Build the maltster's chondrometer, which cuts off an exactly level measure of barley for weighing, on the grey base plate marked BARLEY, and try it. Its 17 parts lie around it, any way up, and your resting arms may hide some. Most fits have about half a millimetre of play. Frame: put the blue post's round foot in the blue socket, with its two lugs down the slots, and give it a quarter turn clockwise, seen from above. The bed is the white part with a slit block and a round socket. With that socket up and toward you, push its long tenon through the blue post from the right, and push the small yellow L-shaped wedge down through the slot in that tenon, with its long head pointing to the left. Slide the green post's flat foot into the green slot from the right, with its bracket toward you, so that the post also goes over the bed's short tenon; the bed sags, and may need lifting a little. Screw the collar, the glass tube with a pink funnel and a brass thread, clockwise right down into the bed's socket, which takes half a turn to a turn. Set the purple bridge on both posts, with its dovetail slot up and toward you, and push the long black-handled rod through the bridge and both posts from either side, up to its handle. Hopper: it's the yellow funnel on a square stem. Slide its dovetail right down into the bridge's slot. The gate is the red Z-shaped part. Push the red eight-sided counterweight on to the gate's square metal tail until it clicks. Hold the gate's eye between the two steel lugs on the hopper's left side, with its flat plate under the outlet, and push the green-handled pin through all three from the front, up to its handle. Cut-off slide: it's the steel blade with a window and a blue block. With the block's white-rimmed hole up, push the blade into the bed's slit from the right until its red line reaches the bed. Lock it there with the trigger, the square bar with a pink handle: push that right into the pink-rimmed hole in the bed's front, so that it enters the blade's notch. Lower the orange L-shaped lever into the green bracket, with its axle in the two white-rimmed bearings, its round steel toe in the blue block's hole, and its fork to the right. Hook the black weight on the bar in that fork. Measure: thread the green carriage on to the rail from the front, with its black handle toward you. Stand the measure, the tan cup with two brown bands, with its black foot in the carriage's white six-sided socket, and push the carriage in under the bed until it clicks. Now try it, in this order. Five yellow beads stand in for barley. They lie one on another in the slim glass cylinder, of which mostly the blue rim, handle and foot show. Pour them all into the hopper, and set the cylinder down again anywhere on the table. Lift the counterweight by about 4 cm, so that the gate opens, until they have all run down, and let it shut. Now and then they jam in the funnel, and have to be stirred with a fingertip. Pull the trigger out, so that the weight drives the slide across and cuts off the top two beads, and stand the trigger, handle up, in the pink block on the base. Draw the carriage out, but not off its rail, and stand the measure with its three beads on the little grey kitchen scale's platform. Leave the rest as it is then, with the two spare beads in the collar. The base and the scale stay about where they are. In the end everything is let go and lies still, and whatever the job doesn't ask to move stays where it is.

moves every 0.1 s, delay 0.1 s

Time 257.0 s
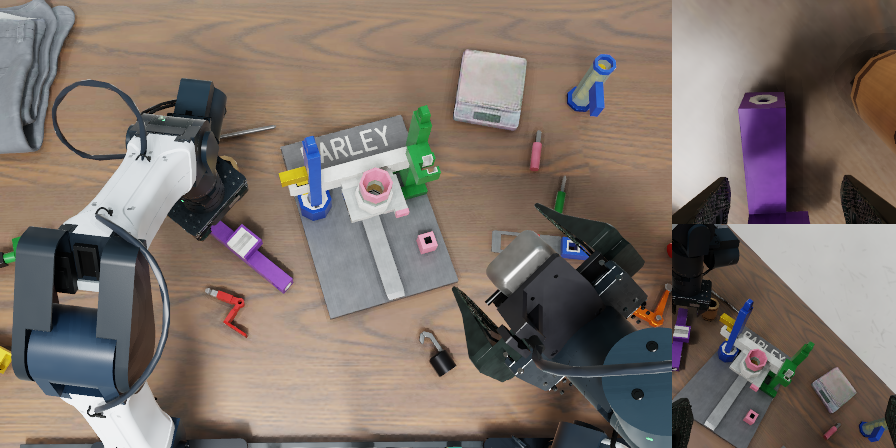C572 R535629284455543578567459562090 L460724324500600502564498577051

L500515491497501500500
L499516490497501501500
L499516489496502501500
L499516488496502501500
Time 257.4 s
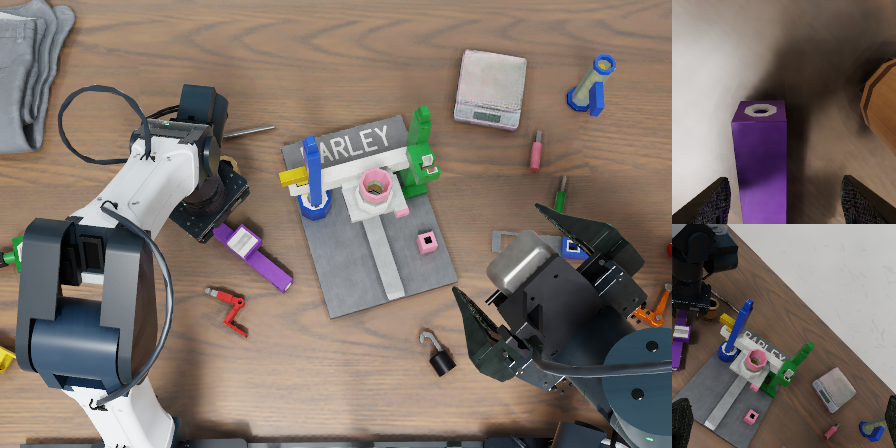C572 R535629284455543578567459562090 L460727325500600503564498577051

L499514489497501501500
L499513489497501501500
L500511489497502501500
L500510489497501501500
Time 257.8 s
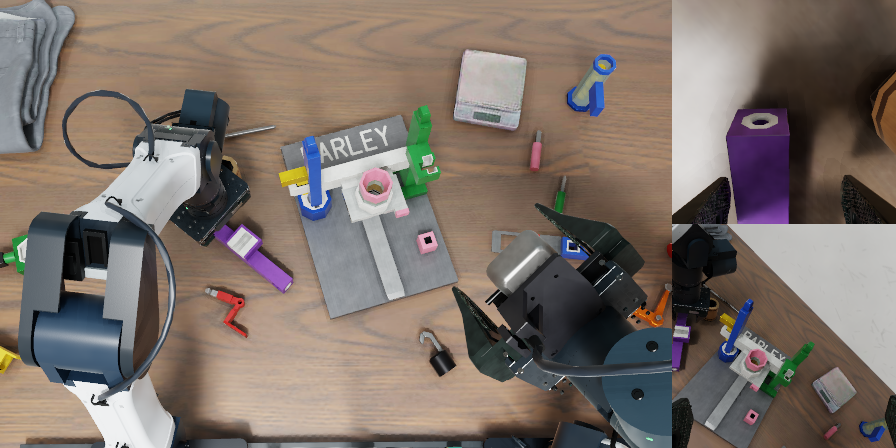C572 R535629284455543578567459562090 L460730325500600503564498577050

L500508489497501501500
L500507489497502501500
L499507489497502501500
L499507489497501501500
L500506490497501501500
